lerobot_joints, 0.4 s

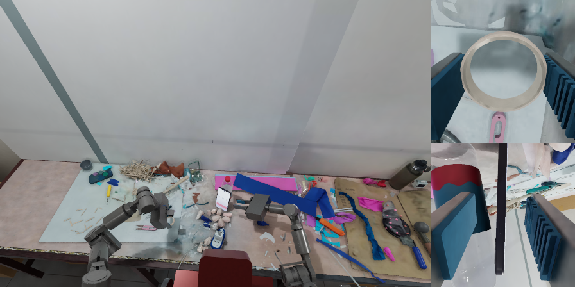R joints 137 -100 83 57 55 -71 -48, 511 -67 104, 29 86 -43, -88 41 22, 34. L joints -130 -61 140 -111 -57 101 22, 388 281 111, 2 -20 -98, -99 -13 1, 49. Camera -57 12 1205, 67 5 -74, 7 -100 0
{"right_j1.pos": 136.8, "right_j2.pos": -99.6, "right_j3.pos": 82.8, "right_j4.pos": 57.2, "right_j5.pos": 54.6, "right_j6.pos": -70.5, "right_j7.pos": -48.0, "right_grip.pos": 45, "left_j1.pos": -129.8, "left_j2.pos": -61.2, "left_j3.pos": 139.8, "left_j4.pos": -110.6, "left_j5.pos": -56.7, "left_j6.pos": 100.5, "left_j7.pos": 22.2, "left_grip.pos": 66}

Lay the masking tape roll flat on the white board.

{"right_j1.pos": 136.4, "right_j2.pos": -98.5, "right_j3.pos": 80.6, "right_j4.pos": 57.4, "right_j5.pos": 56.6, "right_j6.pos": -69.3, "right_j7.pos": -47.1, "right_grip.pos": 43, "left_j1.pos": -126.2, "left_j2.pos": -63.8, "left_j3.pos": 147.0, "left_j4.pos": -107.1, "left_j5.pos": -44.5, "left_j6.pos": 103.6, "left_j7.pos": 19.6, "left_grip.pos": 58}
